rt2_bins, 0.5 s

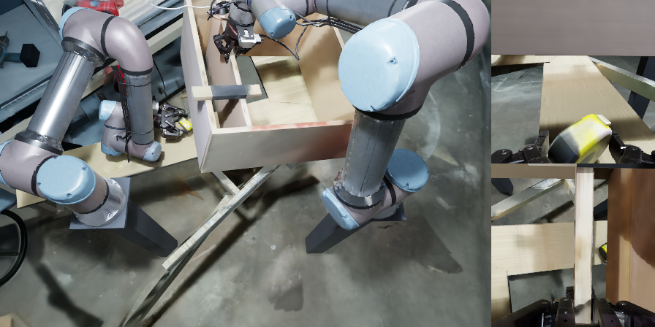R 430 15 342, 0 24 -97, -18 95 24, 19. L 373 204 27, 8 -86 -50, -99 -10 1, 71. Camera -289 -13 1149, 40 -1 -92, -3 -100 0

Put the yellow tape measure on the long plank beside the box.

0 128 128 128 128 128 128 255 126 133 128 128 128 127 164
